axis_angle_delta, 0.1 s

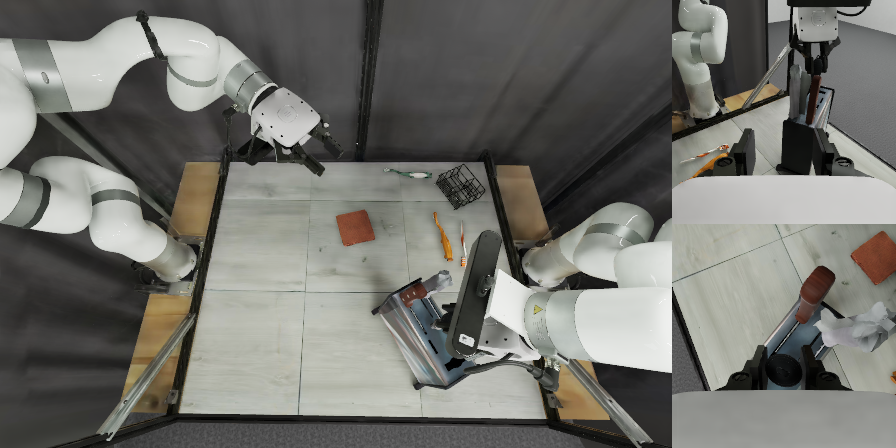R -194 -140 320, 16 38 -91, 92 -39 -1, 26. L 85 84 408, -59 -74 -31, -79 61 3, 48. Camera -276 66 880, 43 0 -90, 1 -100 0

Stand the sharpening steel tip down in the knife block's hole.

right position: 0.1 -0.2 -2.6; rotation: -0.86 -0.38 -0.33 0.5; gripper: 0.0
left position: 0.0 0.0 0.0; gripper: 4.9
